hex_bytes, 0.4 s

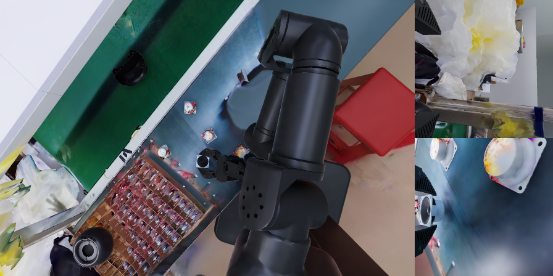R -161 834 -103, -70 72 5, -7 0 -100, 44. L -541 613 -570, -86 25 45, 47 2 88, 108. Camera 853, -17 99 -2, 99 17 0

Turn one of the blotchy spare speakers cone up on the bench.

8408008527FC7BE7FAFFF800800800800800800000
